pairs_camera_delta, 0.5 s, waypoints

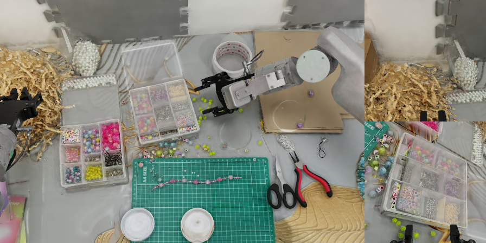R 53 -50 897, -79 23 57, -34 -94 -9, 45. L -316 -52 784, -8 -59 80, 100 -7 4, 13. Camera 859, 0 -40 -92

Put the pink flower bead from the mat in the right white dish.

R: position x=+39 y=+66 z=-79 rotation rx=-19.6 ry=+24.4 rz=+10.4 grip=+1 | L: position x=+0 y=+0 z=+0 grip=+1
